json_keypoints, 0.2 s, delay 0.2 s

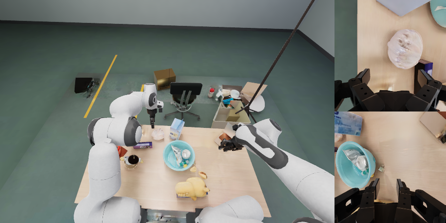R 356 -325 225, 4 42 -91, -9 -90 -42, 32. L 591 140 106, -37 -6 -93, -93 -5 37, 85. Camera -44 24 1064, 63 1 -78, 4 -100 2
{"right": {"points": [351.1, -375.0, 334.0, 358.8, -301.3, 236.1, 354.1, -347.8, 214.4]}, "left": {"points": [634.9, 147.2, 217.3, 542.1, 137.0, 125.5, 639.3, 142.7, 86.5]}}

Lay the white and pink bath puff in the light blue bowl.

{"right": {"points": [351.0, -374.9, 334.0, 358.7, -301.1, 236.3, 353.9, -347.6, 214.4]}, "left": {"points": [616.8, 131.1, 215.1, 524.0, 115.1, 124.1, 620.9, 122.5, 84.5]}}
